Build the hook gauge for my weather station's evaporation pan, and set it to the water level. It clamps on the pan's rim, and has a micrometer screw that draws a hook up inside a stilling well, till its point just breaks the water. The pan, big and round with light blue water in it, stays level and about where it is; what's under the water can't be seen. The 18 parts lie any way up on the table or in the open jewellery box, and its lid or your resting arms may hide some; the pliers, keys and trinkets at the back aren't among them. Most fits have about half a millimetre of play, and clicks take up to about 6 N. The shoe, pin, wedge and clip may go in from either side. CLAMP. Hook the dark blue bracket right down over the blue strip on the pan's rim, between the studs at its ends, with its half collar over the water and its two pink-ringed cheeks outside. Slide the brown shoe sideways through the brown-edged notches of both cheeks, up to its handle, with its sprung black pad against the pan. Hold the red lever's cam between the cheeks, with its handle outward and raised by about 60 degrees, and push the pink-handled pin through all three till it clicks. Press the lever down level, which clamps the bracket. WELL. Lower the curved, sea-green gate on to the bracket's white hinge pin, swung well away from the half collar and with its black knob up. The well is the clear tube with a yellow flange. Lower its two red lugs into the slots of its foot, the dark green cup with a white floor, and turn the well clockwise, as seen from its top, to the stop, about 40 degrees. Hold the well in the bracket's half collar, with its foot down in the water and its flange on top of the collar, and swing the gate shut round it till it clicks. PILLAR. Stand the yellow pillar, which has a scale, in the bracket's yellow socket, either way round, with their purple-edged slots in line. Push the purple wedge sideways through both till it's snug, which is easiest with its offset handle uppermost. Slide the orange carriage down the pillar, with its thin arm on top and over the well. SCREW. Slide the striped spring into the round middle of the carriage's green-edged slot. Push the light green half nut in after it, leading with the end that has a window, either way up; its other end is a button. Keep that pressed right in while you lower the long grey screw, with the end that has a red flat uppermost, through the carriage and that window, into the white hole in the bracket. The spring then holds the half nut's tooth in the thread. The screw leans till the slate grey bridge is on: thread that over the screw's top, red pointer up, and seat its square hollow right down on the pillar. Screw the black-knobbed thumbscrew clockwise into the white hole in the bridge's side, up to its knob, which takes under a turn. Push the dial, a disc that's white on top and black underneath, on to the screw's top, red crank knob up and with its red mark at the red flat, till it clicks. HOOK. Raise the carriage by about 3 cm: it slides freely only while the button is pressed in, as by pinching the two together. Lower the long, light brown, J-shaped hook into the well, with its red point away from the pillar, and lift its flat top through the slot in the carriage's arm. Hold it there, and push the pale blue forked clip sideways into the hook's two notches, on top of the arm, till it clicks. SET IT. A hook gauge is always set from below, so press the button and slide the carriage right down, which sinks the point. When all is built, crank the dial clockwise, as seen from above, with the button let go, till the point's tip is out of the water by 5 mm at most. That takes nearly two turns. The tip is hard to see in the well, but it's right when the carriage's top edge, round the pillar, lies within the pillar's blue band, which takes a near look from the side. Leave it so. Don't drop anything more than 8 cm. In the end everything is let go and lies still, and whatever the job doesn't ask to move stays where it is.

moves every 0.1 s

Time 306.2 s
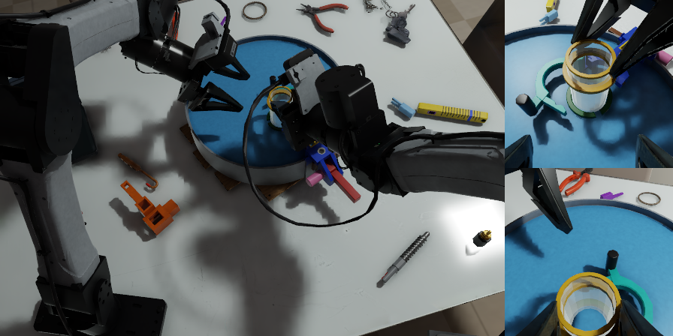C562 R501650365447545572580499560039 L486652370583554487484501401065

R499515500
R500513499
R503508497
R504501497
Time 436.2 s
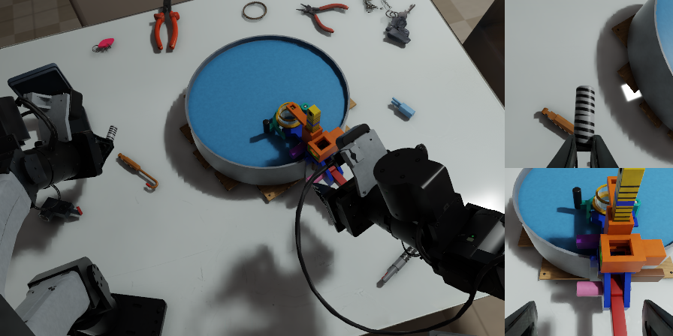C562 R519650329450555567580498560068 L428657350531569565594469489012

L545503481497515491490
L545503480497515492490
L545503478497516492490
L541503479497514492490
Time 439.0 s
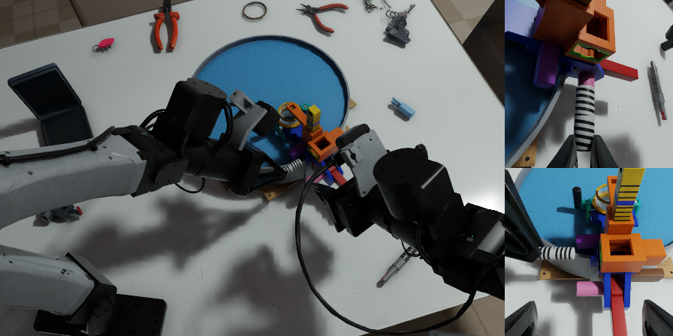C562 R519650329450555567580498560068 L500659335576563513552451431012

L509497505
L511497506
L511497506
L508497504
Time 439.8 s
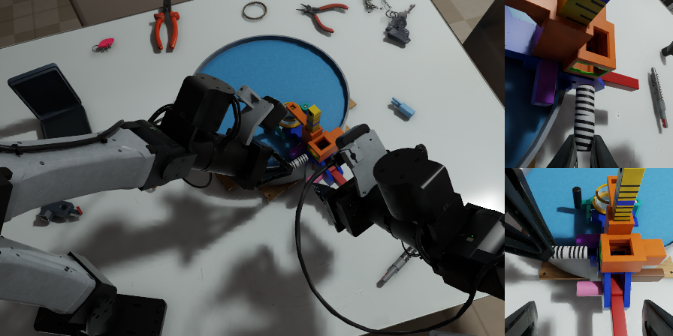C562 R519650329450555567580498560068 L503659337576563513553451431012

L504498501
L503498501
L502498501
hold
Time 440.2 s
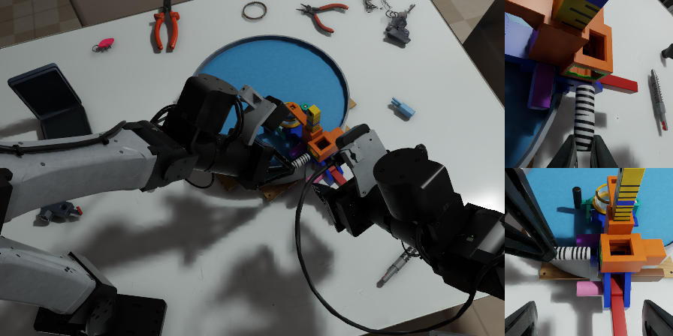C562 R519650329450555567580498560068 L504659337576563514553451431012

hold
hold
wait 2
L503500501
L505501502
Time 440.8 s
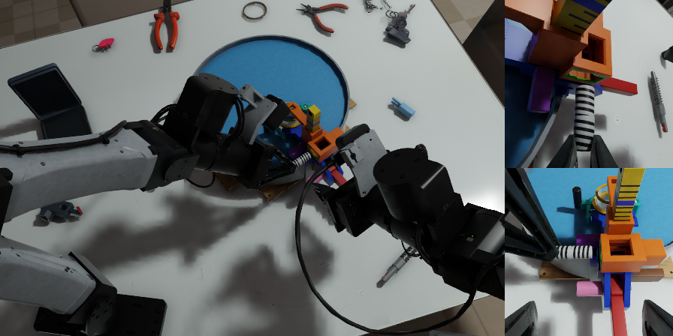C562 R519650329450555567580498560068 L504658337576563515553451431012

L505501502
L503502502
L503502502
L502501501
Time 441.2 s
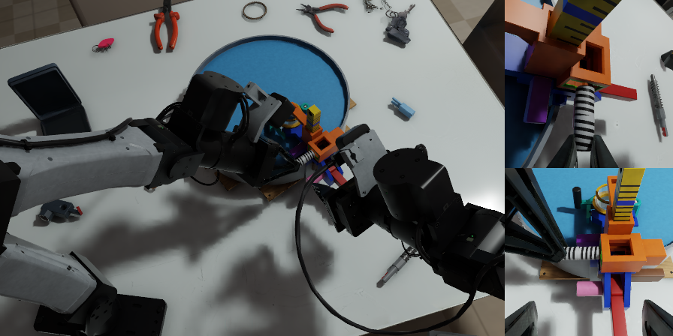C562 R519650329450555567580498560068 L506659338577563515553451430012

hold
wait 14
L501501501
L502501501500499499490
L503500502
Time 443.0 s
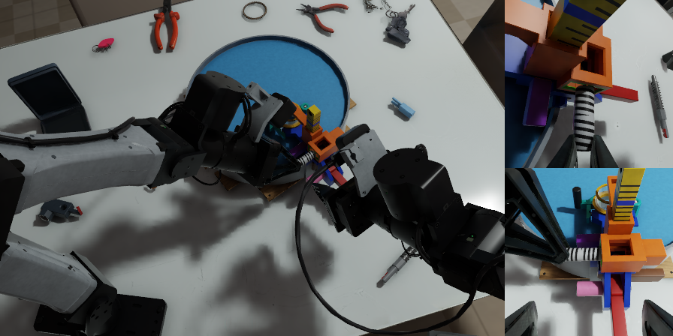C562 R519650329450555567580498560068 L506659338576563515553451431012

L503499503
L502500502
L502498503
L502498502
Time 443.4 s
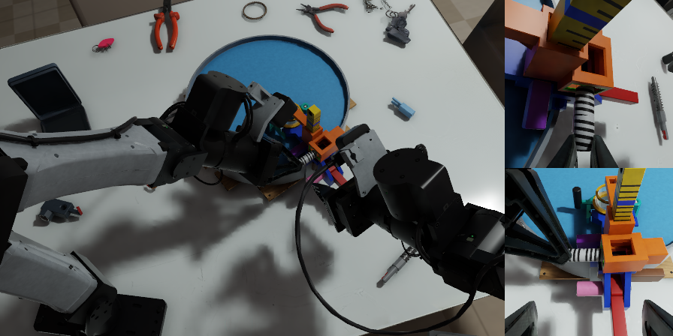C562 R519650329450555567580498560068 L507659339576563514553451431012

L501498502
L501499502
L501499502
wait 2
L503500502502500499490
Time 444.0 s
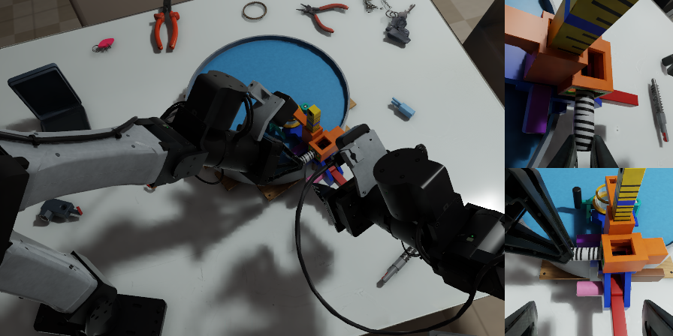C562 R519650329450555567580498560068 L507659339577562515553451431012

L505501504
L504502502
L504501503
L506500504
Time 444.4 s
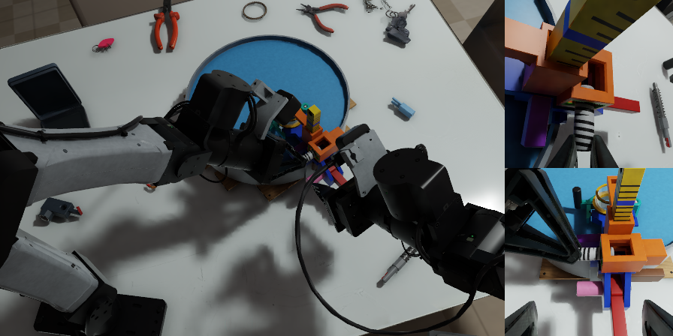C562 R519650329450555567580498560068 L509659340577561516553452430012

L505500503
L505500504
L504500505
L503500504
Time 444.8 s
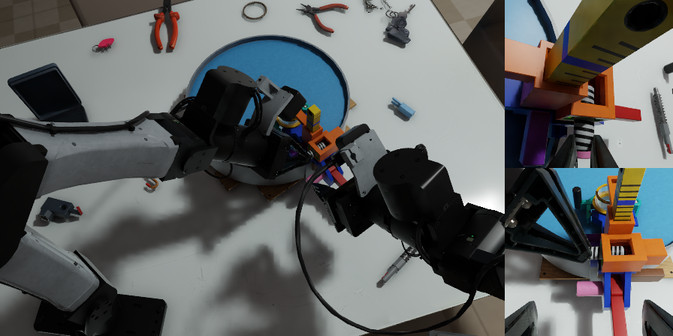C562 R519650329450555567580498560068 L510659342577561516553452430012

L501500502
hold
hold
L500500500500500500514
L500500500500500500509
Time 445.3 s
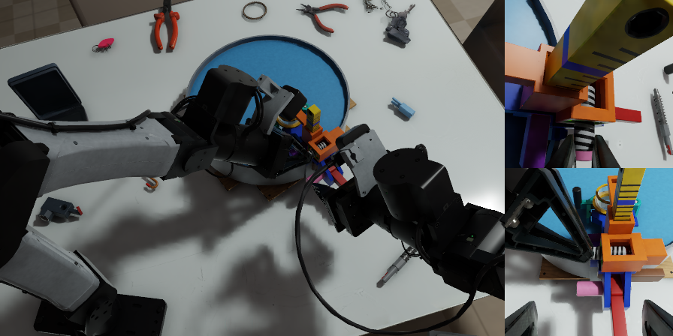C562 R519650329450555567580498560068 L511659342577561516553452430018

L500500500500500500506
hold
hold
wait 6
R489500489500495500500 L491494499500499500506
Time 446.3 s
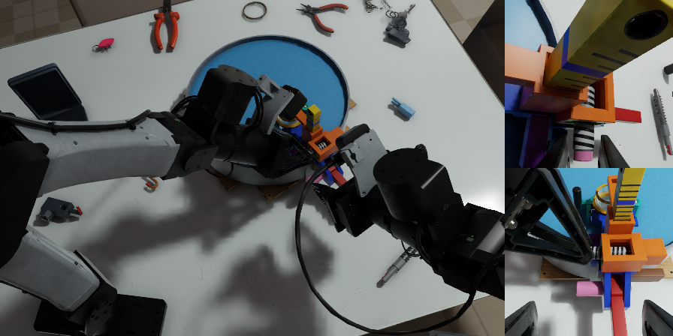C562 R519650329450555567580498560068 L511659342577561516553452430021

R479500478500490500500 L482488498500499500507
R473500472500488500500 L477482496
R474500470500487500500 L486472493500502500500
R475499469500487500500 L498471487497505502500
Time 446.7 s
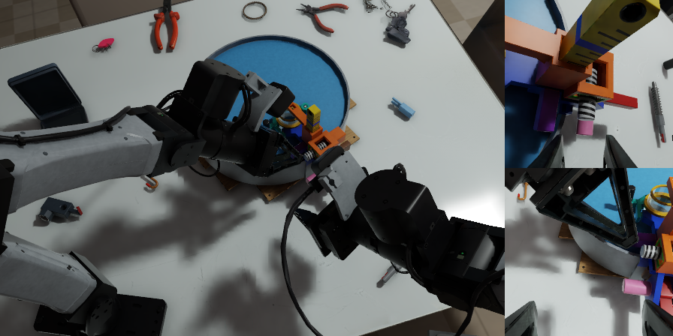C562 R509650319440555558569498572068 L505656340574566515557451434027

R477499469500488500500 L508467487496506502500
R478499467500487500500 L516467486497507502500
R479499466500487500500 L520473481495508504500
R481499466500488500500 L520480481494507505500
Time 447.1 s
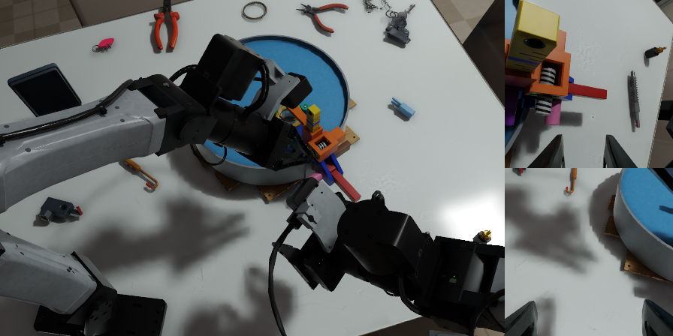C562 R501650307431555547556498583068 L510647336571571505555450433027

R482499464500487500500 L519489483492506508500
R484499463500487500500 L518496482491505510500
R485499465500488500500 L518497483492504510500
R487499463500488500500 L518499482493504511500
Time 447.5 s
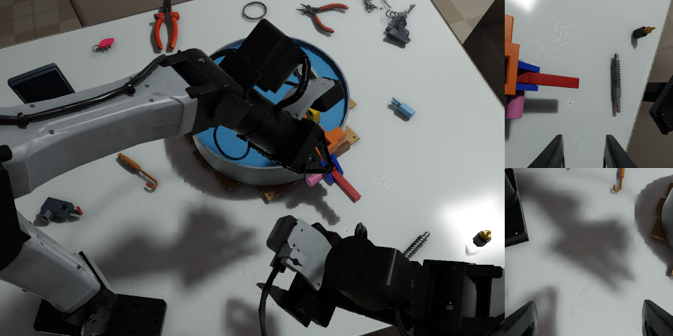C562 R494650294424555535541498591068 L516645329562578492556449434027

R489499462500487500500 L519501482494504512500
R490499463500488500500 L519502483494504511500
R492499462500488500500 L521507483495504512500
R493499460500487500500 L522510482495504513500
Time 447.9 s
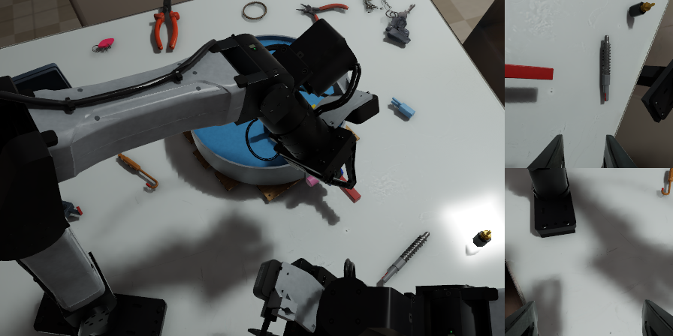C562 R491650282420555524528498596068 L522645323552584484558452434027

R495499462500488501500 L523513481495504513500
R498499477500493500500 L525518483496503512500
R500499491 L526523485497503510500
L526526485497503510500
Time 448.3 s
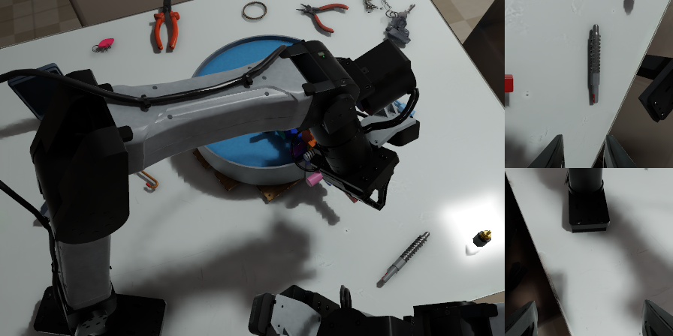C562 R490650272418555515517498599068 L532650317539589477560456433027

L524530486497502510500
L524532489498501508500
L521531492499501506500
R500498501 L513523495499500505500
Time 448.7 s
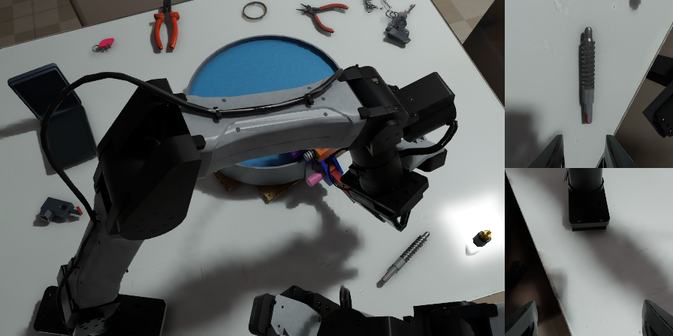C562 R490650272418556515517498599068 L541662313530591473561460432027

R500497501 L511519497
R499497501 L511516499
R499497501 L511517498
R499497501 L508517497
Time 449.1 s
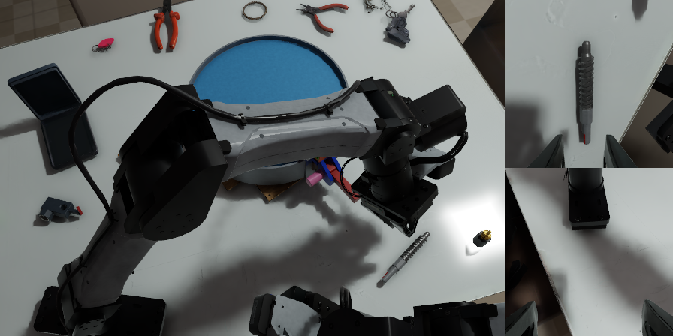C562 R490650272418556515517499599068 L545666312530592473562460432027

R499497501 L506515497
R499497501 L505512498
R499497501 L505510499
R499497500 L505510499
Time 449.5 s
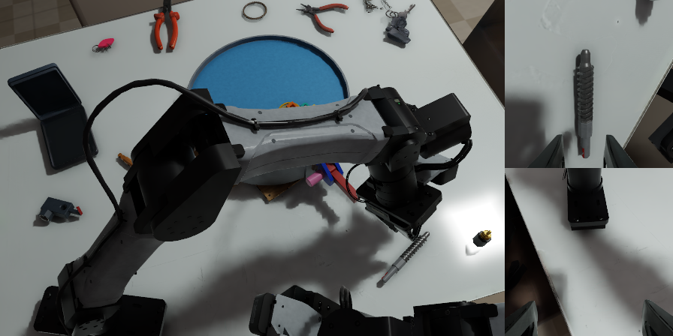C562 R490650272418556515517498598068 L547669312529592473562460432027

R499497500 L505511498
R499497500 L504511498
R499498500 L502509498
R499498500 L500506499
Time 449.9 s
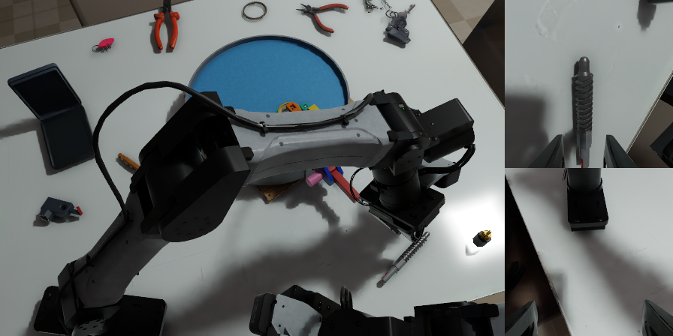C562 R490650272418556515517498598068 L549671312529592473562460432027

L500504499
L500504499
L500504499
L499504499
L499504499
L499503500
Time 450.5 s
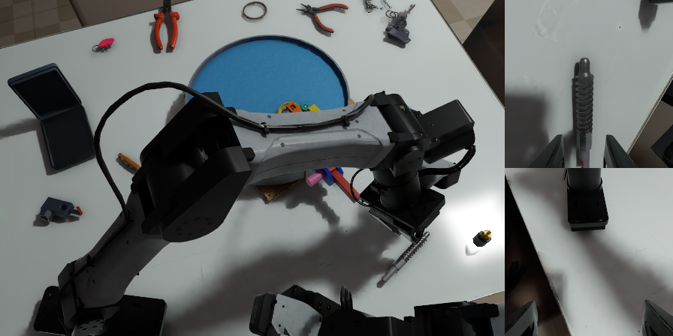C562 R490650272418556515517498598068 L549672312529592473562461432027

L499502500
hold
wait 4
L502506498
L504511496
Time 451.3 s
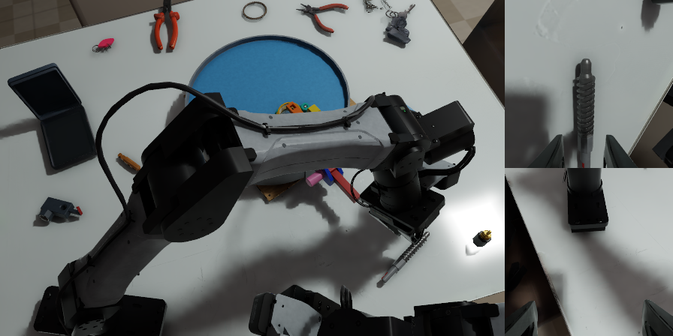C562 R490650272418555515517498598068 L549673312529592473562461432027

L505515495499501500500
L503515495
L501511496
L501508497
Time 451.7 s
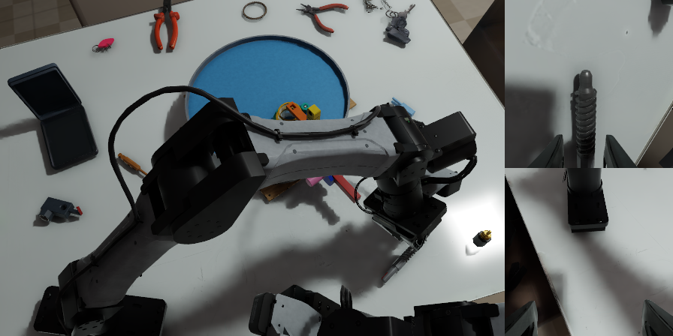C562 R490649272418555515517498598068 L550677311529592473562461432027

L502507496
L502510495
L501511495
L500510495
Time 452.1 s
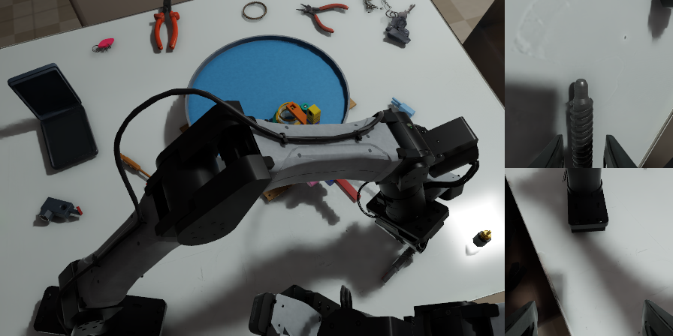C562 R490649272418555515517498598068 L552679310529592473561460432027

L499507496
L497506497
L497505498
L497505498
L497505498
L497504498
L497504498
L497504498
L497504498
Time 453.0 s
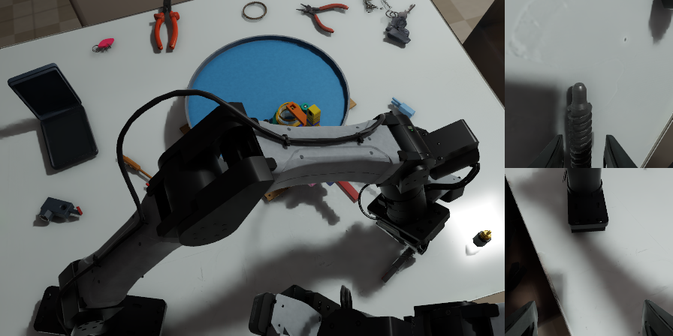C562 R490649272418555515517498598068 L552680310530592473561460432027

L496504498
L497502498
hold
hold
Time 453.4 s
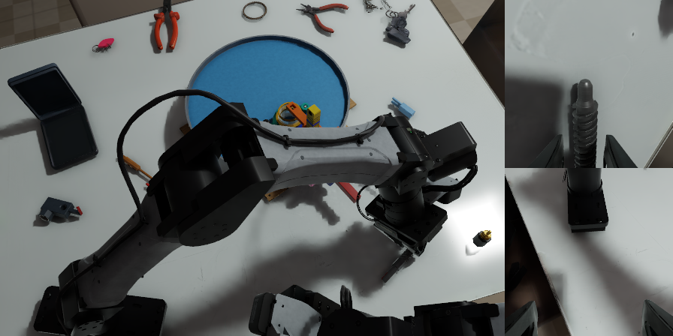C562 R490649272418555515517498598068 L552681309529592473562461432027

hold
L500499499499500500479
L500500499499500500479
L500499499500500500491
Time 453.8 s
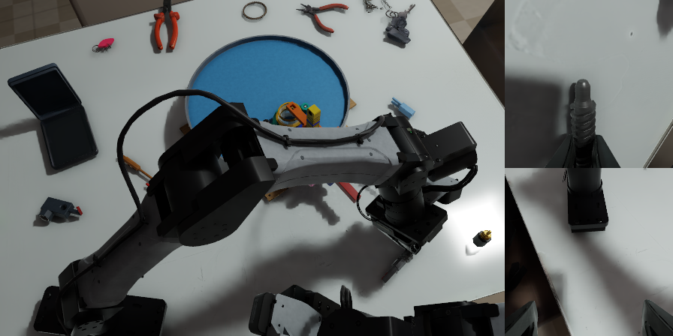C562 R490649272418555515517498598068 L552681309529592472562460432013

L500500500500500500493
L500500500500500500493
L500500500500500500493
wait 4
R500500500500500500460 L498488502
R500500500500500500460 L497476504
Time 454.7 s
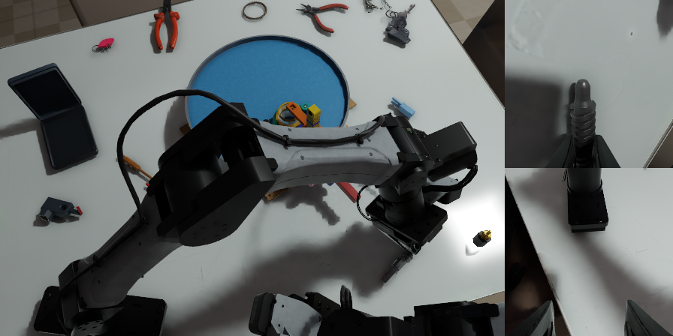C562 R490649272418555515517498598038 L551680309528592472562461432013

R500500500500500500477 L493466511498494499490
R500500500500500500494 L492456520498490497490
L493445524496484495490
L493436527495479493490
